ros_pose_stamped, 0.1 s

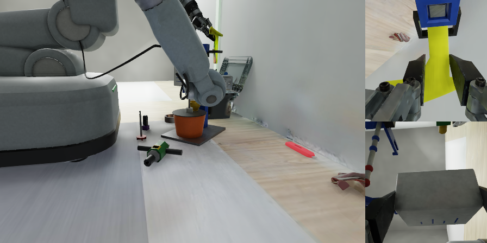R 326 -51 266, 8 100 3, 0 3 -100, 83. L 458 44 409, 45 -51 -73, 78 62 4, 25. Camera 107 -903 331, 21 94 -27, 98 -22 0
right_pose: {position: {x: 0.3256, y: -0.0514, z: 0.2657}, orientation: {x: -0.696, y: 0.026, z: -0.028, w: 0.717}}
right_gripper: {position: 0.0829}
left_pose: {position: {x: 0.4577, y: 0.0435, z: 0.4089}, orientation: {x: 0.411, y: 0.836, z: -0.142, w: 0.336}}
left_gripper: {position: 0.0247}

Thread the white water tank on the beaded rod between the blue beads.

right_pose: {position: {x: 0.3255, y: -0.0517, z: 0.2654}, orientation: {x: -0.696, y: 0.026, z: -0.028, w: 0.717}}
right_gripper: {position: 0.0424}
left_pose: {position: {x: 0.4577, y: 0.0435, z: 0.4028}, orientation: {x: 0.411, y: 0.835, z: -0.141, w: 0.336}}
left_gripper: {position: 0.0004}
